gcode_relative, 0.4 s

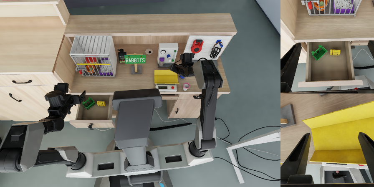R 490 -284 139, 61 24 -75, -23 -85 -47, 67. L 306 301 279, 87 -9 -49, -10 -100 0, 97. Camera -109 -16 997, 46 -3 -89, -10 -100 -2

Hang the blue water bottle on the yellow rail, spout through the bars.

T1 G91 G1 X-7.5 Y-38.9 Z-6.1 A-11.7 B3.8 C1.2 S65.9
T2 G91 G1 X0.0 Y0.0 Z0.0 A0.0 B0.0 C0.0 S96.9
